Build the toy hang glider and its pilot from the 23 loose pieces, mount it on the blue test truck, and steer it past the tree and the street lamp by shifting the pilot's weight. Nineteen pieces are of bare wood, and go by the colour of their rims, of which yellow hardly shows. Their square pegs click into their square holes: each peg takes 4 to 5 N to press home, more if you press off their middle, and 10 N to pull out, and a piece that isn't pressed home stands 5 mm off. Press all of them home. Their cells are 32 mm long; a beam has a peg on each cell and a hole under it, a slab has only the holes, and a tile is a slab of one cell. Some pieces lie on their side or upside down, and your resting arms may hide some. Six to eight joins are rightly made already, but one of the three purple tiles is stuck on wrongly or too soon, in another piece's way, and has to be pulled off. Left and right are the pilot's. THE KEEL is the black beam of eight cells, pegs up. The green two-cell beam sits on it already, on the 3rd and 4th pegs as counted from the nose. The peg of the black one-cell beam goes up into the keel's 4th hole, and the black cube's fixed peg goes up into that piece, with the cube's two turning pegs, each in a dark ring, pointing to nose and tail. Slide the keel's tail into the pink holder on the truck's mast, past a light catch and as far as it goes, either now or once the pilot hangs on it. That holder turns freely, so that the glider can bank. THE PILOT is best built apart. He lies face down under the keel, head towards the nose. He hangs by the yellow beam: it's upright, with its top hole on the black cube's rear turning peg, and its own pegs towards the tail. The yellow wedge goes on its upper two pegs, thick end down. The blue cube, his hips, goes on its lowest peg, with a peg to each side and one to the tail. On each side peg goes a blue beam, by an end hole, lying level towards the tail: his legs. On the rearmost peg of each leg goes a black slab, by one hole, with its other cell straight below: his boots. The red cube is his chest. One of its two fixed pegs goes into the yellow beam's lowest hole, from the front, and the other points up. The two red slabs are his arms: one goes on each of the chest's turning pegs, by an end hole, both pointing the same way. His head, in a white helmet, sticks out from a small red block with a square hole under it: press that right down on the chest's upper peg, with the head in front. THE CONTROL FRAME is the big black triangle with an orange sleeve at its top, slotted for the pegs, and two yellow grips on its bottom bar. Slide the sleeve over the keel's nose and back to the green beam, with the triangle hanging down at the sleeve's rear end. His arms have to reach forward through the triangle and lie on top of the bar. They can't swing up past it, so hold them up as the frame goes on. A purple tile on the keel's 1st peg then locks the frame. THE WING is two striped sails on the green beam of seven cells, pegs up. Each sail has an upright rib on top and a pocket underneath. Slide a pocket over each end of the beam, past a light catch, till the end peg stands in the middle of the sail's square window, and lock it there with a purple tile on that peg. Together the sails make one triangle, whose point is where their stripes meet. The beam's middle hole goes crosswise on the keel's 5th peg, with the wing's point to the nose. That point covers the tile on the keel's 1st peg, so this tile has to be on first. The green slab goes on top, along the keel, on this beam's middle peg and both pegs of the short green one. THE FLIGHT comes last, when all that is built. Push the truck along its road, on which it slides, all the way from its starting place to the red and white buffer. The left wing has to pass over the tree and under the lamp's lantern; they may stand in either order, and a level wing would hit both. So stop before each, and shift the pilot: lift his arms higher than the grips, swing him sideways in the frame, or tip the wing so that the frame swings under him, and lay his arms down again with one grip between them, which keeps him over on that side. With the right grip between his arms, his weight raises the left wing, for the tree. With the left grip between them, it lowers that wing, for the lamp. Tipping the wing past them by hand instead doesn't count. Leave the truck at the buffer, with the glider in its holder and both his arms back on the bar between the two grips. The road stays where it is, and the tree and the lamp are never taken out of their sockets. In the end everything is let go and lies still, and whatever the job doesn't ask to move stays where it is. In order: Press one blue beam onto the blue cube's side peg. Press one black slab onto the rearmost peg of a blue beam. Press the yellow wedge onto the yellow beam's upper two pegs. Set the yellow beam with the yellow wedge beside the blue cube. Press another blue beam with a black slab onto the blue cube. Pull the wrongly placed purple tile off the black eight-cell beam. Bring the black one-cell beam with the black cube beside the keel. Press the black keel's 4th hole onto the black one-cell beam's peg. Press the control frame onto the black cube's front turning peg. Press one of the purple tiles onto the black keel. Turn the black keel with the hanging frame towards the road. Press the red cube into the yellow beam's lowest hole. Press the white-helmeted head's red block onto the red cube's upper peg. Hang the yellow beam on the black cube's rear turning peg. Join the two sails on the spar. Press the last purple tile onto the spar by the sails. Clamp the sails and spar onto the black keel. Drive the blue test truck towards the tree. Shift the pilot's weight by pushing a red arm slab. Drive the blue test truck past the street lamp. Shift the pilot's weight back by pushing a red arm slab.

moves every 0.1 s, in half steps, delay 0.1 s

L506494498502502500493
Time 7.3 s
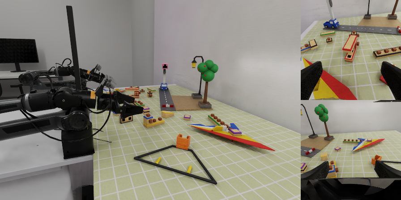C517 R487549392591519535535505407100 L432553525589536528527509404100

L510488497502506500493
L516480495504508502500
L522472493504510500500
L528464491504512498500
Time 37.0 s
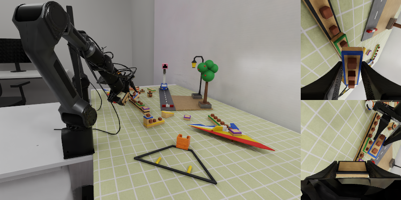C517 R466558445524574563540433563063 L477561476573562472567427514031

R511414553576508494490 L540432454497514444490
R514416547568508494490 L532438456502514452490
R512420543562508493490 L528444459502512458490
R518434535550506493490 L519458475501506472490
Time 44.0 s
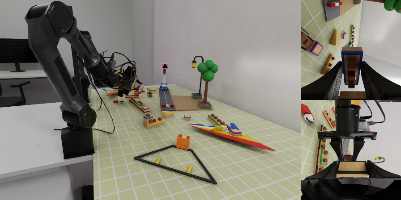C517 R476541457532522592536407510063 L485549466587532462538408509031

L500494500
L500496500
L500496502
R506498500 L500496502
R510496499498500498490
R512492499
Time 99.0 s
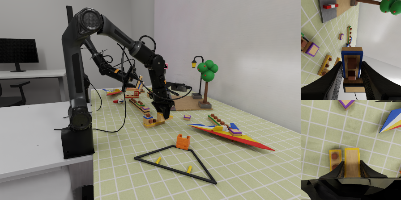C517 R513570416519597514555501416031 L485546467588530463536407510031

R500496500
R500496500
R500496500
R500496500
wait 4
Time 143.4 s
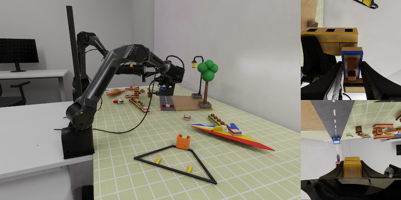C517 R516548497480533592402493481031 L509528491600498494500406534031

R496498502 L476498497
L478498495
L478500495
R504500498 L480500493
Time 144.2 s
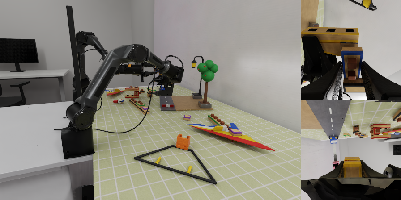C517 R514548498478532592403494478031 L507528491600499496500406534031

R512500497 L486498493
R512500497 L486498493
R512500497 L486498493
R514502497 L490498493
R516502497498506500490 L494494494
R518502497498506500490 L496492494
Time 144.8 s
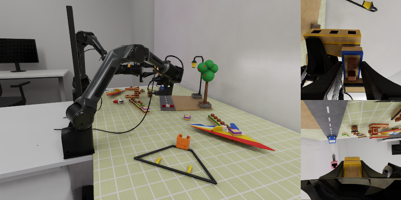C517 R513548498476532592403494477031 L505529492600500496501406534031

R518502497498508500490 L498492494
R518502497498508500490 L498492494
R518504497498508500490 L498492494
R518504497498508500490 L498492494
R518504497498508500490 L498492494
R518504497496508502490 L498494496
R520504495496508502490 L498494496
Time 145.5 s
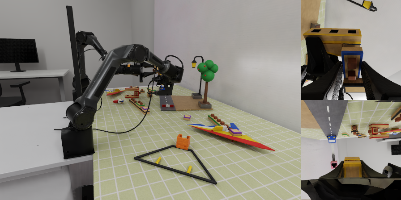C517 R513547498476532592403495476031 L505529491600499496501406534031

R518504497498508502490 L498496498
R518502497498508502490
R518502497498508500490
R518502497498508500490
R520502497498508502490
R518502497498508502490
R518502497498508502490
R518502497498508502490
R518502497498508500490
R518502497498508500490
R520502497498508502490
R520502497498508502490
R518502497498508502490
R518502497498508500490
R518502497498508502490
R518502497498508502490
R518502497498508502490
R520502497498508500490
R520502497498508502490
R516500499498506500490
R514500499498506500490
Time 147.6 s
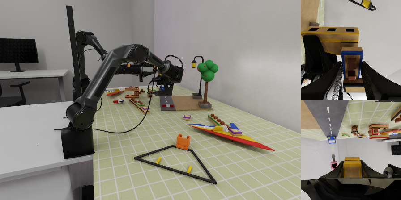C517 R513548498476532591403494476031 L505528491600498496500406534031

R514502499498506500490
R514502499498506500490
R514502499498506500490
R514502497498506500490
R516502497498506500490
R514502499498506500490
R514502499498506500490
R514502499498506502490
R514502497498506500490
R514502499498506500490
R514502499
R514502499
R514502497500506500490
R514500497500506500490
R512502499
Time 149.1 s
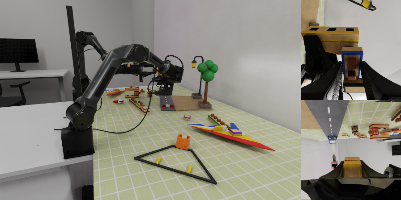C517 R513548498476533592403494477031 L505528491600498496500406534031

R510500499
R510500499
R510502499
R510500499
R510500499
R510500499
R510500499
R510500499
R508500498
R506500498
R506500498
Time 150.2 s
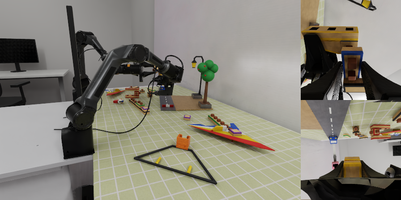C517 R514548498477533592403495478031 L505528491600498496500406534031

R504500498
R504500498
R504500498 L504504500500498498490
R504500498 L506506500
R504500498 L506506502
R504500498 L506510502
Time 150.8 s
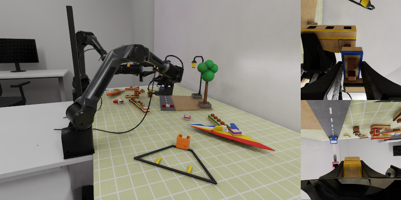C517 R514548498478533592403495478031 L505528491600497496498406534031

L506510502
L506510502
L506510502
L504506502
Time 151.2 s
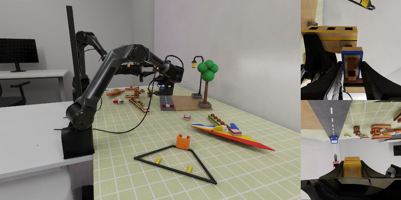C517 R515548498478533592402495479031 L505528491600497496499406534031

hold
hold
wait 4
L506498500
L508496502
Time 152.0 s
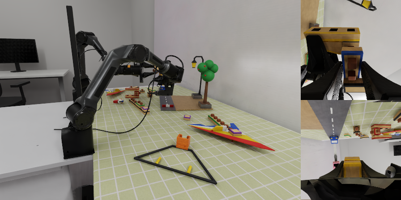C517 R515548498478533592402495479031 L505529491600498496499406534031

L508498502
hold
hold
hold
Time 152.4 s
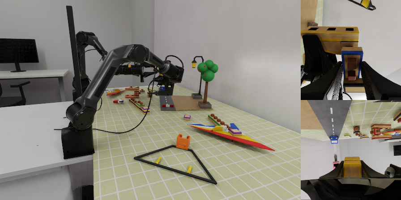C517 R515548498478533592402495479031 L506529491600497496498406534031

hold
hold
hold
hold
hold
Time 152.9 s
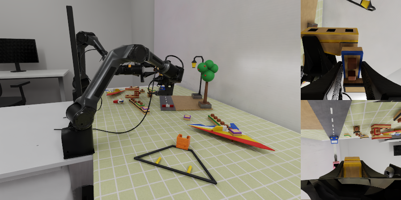C517 R515548498478533592402495479031 L507528491600497497498406534031

hold
L500504500
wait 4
L500500498
L500502496500502500490
hold
hold
hold
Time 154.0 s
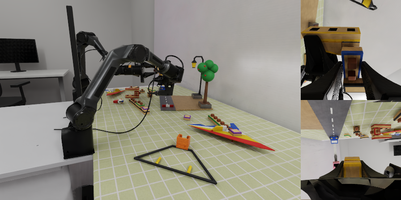C517 R515548498478533592402495479031 L507529491600497495499406534031

hold
hold
L500498502
L500498504
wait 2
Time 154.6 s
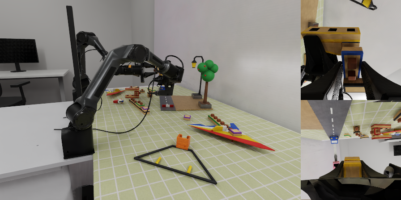C517 R515548498478533592402495479031 L507529491600497495499406534031

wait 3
L500500500
L504500502
L506500504
L508500504
L510500503
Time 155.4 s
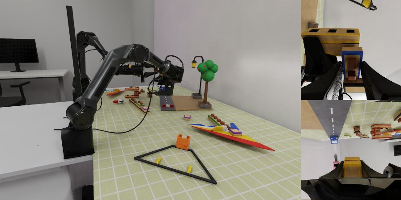C517 R515548497478533592402495479031 L507529491600497495499406534031

L510500503
R496500502 L510500503
R494500502 L508500502
R494500502 L506500502
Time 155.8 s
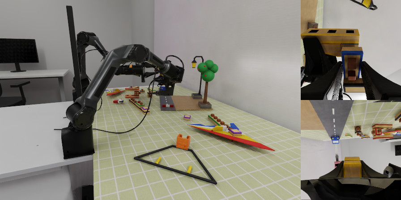C517 R516548497479533592402494480031 L508529491600497495499406534031

R494500500 L504500504
R496500500 L504500504
R496500500 L504502504
R496500500 L504500504
R494500502 L504500504
R494500502 L504500504
R496500500 L504500504
R496500500 L504500504
R494498502 L502500504
R494500502
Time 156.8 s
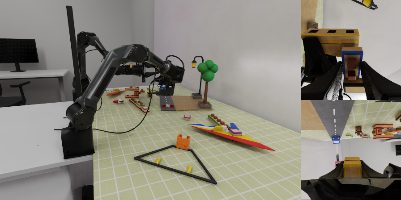C517 R516548497480533592402494481031 L508529491600497495499406534031

R494500502
R492500502
R492500502
R494500502
R494500502
R492498502
R494500502
R492500502
R492500502
R492500502
R492500502
R492500502
R492500502
R492500502 L494498498
R492500502 L488496497
R494498502 L486496497
R494500502 L480496495
R496498500 L476496495
L476496493
